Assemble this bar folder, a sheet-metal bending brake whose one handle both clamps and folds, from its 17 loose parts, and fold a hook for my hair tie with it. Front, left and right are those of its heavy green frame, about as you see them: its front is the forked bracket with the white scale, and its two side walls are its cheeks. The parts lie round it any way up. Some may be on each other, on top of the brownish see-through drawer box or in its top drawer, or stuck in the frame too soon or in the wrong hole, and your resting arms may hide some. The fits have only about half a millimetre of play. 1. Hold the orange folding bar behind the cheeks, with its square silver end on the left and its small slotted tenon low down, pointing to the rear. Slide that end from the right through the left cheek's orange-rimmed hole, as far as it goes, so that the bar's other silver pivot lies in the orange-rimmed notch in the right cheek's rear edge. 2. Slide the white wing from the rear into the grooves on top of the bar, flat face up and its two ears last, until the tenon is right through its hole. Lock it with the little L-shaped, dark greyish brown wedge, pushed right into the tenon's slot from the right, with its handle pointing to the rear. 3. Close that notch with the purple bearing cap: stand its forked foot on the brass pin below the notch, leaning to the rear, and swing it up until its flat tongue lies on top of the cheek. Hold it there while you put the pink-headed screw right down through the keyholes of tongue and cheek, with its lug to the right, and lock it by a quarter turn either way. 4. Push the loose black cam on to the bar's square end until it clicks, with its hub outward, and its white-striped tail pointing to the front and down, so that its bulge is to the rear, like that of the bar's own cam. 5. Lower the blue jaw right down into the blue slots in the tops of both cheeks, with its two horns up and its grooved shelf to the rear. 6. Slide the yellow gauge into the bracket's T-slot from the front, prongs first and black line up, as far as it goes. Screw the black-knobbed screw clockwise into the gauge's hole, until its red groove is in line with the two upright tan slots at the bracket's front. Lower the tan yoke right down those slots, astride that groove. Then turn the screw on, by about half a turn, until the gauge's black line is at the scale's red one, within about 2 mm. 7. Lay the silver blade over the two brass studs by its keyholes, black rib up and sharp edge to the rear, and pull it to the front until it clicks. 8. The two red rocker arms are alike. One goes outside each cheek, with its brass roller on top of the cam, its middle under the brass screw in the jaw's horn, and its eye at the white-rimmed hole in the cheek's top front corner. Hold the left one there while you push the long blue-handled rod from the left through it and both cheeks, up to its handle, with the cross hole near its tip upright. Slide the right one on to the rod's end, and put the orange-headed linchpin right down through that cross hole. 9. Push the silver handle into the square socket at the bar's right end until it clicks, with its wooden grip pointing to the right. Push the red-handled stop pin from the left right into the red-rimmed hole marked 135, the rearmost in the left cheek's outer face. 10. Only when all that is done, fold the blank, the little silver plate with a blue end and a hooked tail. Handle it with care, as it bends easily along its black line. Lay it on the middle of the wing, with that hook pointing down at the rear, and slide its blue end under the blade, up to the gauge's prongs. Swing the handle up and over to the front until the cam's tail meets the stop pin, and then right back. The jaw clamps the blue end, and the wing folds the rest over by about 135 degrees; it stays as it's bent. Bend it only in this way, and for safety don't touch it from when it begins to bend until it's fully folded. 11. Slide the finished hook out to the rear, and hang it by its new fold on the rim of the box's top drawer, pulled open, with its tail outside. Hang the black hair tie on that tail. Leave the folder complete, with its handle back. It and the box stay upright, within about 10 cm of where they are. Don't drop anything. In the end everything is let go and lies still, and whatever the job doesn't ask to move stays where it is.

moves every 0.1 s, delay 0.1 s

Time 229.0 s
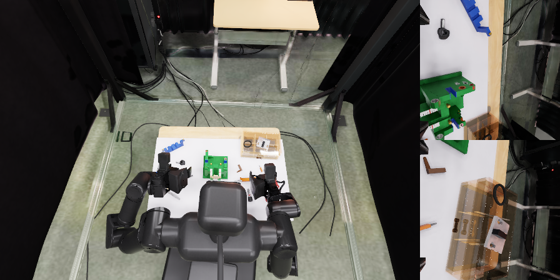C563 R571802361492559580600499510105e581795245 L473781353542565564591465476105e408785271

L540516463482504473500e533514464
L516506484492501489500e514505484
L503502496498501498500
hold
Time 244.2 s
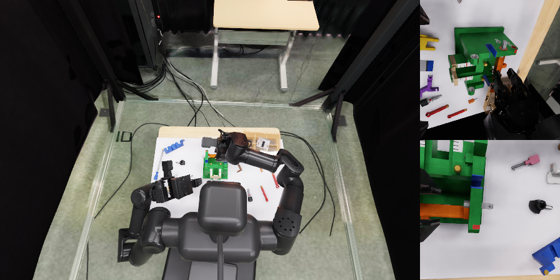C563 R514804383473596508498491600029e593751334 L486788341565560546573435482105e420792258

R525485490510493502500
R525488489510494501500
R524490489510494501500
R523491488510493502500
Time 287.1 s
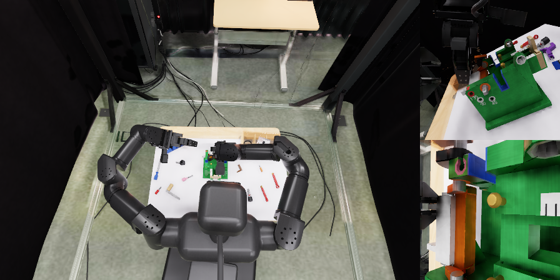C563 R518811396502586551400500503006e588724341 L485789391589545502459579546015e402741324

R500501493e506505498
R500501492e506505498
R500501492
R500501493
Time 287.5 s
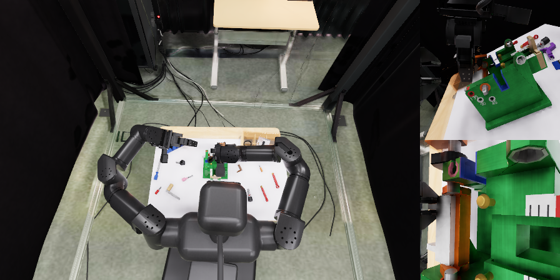C563 R518811394502586551400500503006e589725340 L485789391589545502459579546015e402741324

R500501494
R500501494
R500500496
R500500498
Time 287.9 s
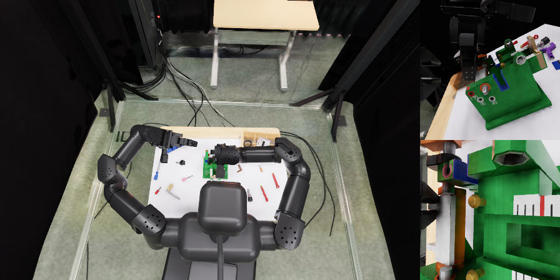C563 R518811392502586551400500503006e590726340 L485789391589545502459579546015e402741324

hold
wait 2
R500501499499500501514
R500501499499500501507
R500500499500500500505
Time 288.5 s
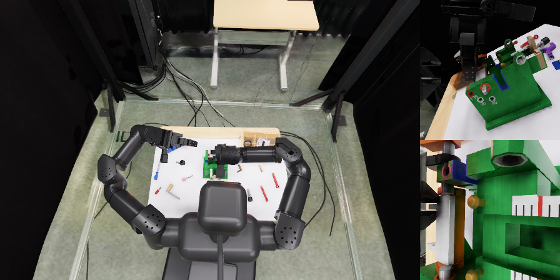C563 R518812392501587550400500503014e590726340 L485789391589545502459579546015e402741324

hold
hold
hold
R500495499
R500490496
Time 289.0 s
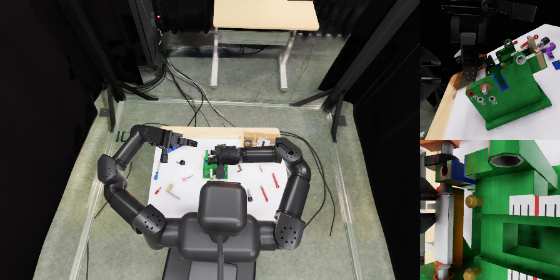C563 R518811391502586550400500503013e590725340 L485789391589545502459579546015e402741324

R500487495
R500487495
R507479494
R513470493
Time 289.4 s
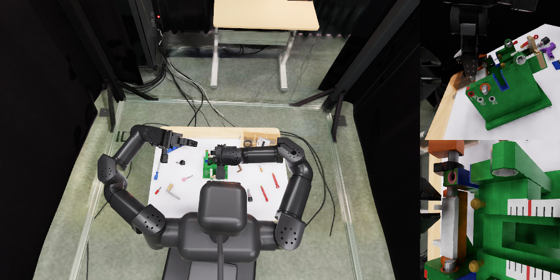C563 R519807389502587550400500503013e593723339 L485789391589545502459579546015e402741324

R516465494
R516465494
R510478498
R503491501
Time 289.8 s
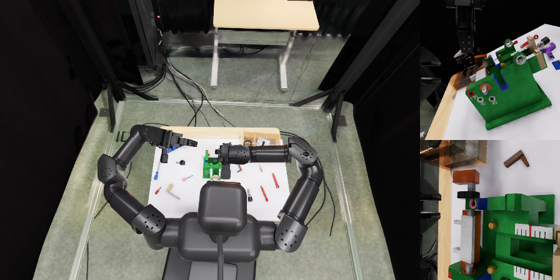C563 R525795386502586550400500503013e600717336 L485789391589545502459579546015e402741324

hold
hold
R502500501501498500500e503501498
R509504501502493501500e515504493
R519510498502487502500e529509485
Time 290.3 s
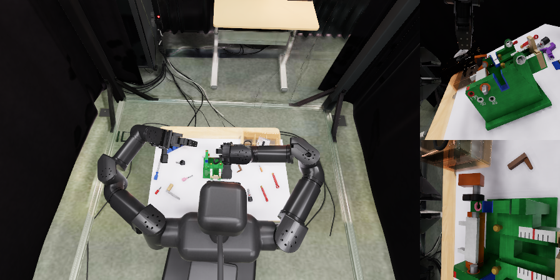C563 R525795386498585552400499498013e604717333 L485789391589545502459579546015e402741324

R530517491502483502500e540513476
R538522483501482501500e544515469
R543526476498482499500e543515465
R544527472497484497500e537513465
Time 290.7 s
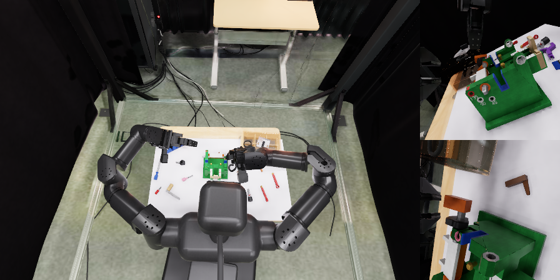C563 R536801382484584552403498474013e616721325 L485789391589545502459579546015e402741324

R538522474497489497500e529510469
R525515481497494498500e518506479
R511507492498498500500e507503491
R502501499
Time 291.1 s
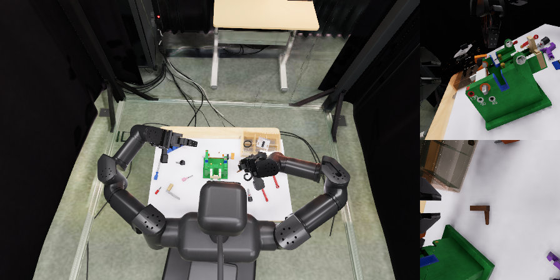C563 R549809373480587546408500460013e627725314 L485789391589545502459579546015e402741324

hold
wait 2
R501512501e498505502
R501534501e495515505
R501542497e494518507
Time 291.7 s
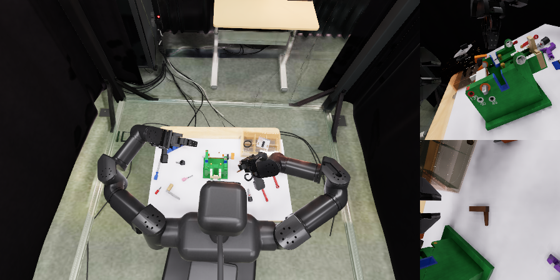C563 R549811374479586547408499460013e627726314 L485789391589545502459579546015e402741324

R500527494e496511504
R499509497
hold
hold
